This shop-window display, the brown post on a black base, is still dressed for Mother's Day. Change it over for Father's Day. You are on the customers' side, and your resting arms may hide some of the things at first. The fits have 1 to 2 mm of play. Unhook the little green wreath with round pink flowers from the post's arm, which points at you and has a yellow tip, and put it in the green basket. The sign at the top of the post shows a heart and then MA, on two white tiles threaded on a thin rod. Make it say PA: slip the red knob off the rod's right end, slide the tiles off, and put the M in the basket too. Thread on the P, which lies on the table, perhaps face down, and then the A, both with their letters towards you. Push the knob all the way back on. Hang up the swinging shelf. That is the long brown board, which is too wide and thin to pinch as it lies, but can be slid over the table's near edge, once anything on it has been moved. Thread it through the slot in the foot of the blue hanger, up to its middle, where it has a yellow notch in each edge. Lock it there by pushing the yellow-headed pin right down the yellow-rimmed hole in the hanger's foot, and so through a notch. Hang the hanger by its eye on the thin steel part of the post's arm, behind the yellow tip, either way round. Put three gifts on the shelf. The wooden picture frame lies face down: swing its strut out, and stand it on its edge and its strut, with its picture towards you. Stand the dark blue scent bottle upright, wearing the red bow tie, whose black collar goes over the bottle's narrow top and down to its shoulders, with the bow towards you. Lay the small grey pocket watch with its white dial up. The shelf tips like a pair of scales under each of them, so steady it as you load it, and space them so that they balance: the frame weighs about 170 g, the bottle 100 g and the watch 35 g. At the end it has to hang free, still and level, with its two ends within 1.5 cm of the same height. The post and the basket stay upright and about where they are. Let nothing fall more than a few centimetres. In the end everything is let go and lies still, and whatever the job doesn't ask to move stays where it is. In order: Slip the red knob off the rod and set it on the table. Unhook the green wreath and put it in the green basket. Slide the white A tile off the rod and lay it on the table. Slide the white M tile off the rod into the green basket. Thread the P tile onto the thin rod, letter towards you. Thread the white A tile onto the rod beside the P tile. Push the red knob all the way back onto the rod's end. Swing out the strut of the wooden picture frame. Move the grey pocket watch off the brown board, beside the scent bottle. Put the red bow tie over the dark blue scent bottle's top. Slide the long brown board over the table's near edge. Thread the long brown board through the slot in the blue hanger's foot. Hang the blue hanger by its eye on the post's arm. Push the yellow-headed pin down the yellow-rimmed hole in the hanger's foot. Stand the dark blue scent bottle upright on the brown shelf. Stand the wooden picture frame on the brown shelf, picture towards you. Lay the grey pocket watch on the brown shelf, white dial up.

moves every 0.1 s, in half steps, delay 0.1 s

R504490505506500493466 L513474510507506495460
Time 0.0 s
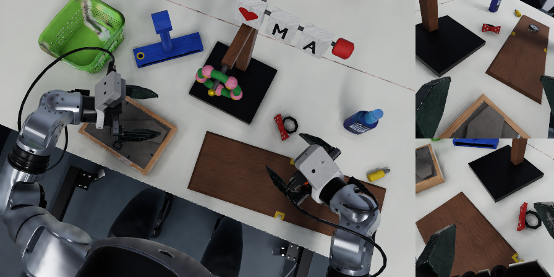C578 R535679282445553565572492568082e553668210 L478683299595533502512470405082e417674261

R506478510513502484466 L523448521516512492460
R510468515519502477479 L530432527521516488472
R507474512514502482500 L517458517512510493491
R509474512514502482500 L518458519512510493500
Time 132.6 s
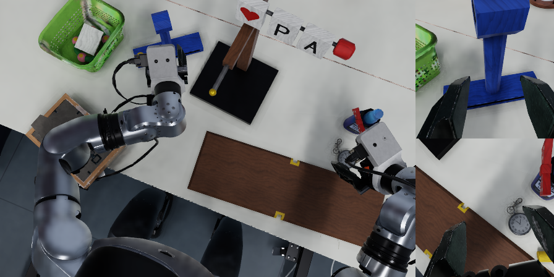C578 R563685280462582542581507559060e557655223 L479687336491538592600501510046e440667281

R447546484475460491500e500488515
R443550486474460495500
R443554492475462497500
R454546497479468495500
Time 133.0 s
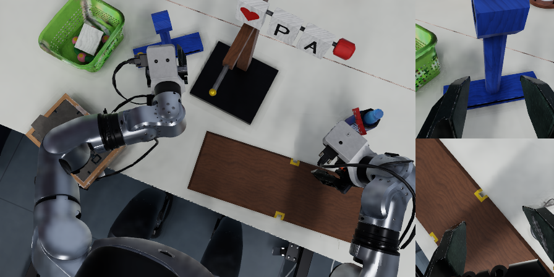C578 R553693279457588520564514575060e556655226 L479687336491538592600501510046e440667281

R469538497483474494500
R478532498487482494500e494494522
R483524500490486495500e497488519
R485522500492488497500
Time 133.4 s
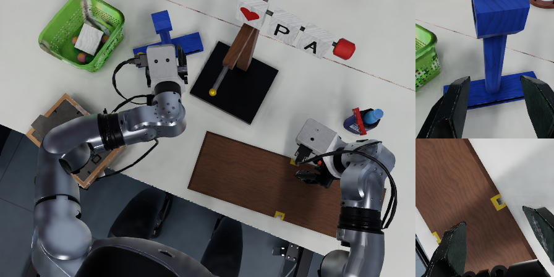C578 R548699279459591506554518582060e554656231 L479687336491538592600501510046e440667281

R487520499494492500500
R487514501496492500500
R491510504496494500500
R491510504495494498500
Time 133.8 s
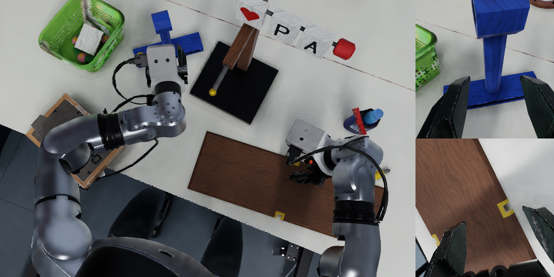C578 R545702278459591501549521585060e554655233 L479687336491538592600501510046e440667281

R493512503495494498500e495488515
R499506503497496497500e500482511
hold
R501504497
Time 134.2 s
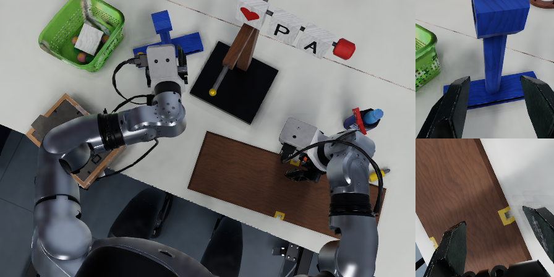C578 R543703279461592497545522586060e553654235 L479687336491538592600501510046e440667281

hold
R503498503
R503498503
hold
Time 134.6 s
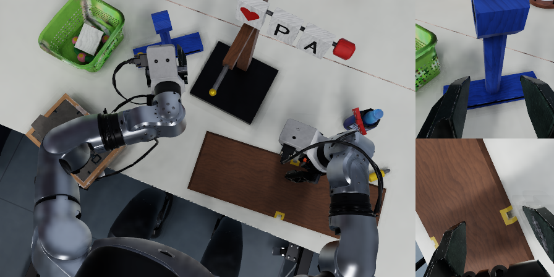C578 R544703279461592497546523586060e553654235 L479687336491538592600501510046e440667281

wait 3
R499508498
R499518496
R499524496
R498528494
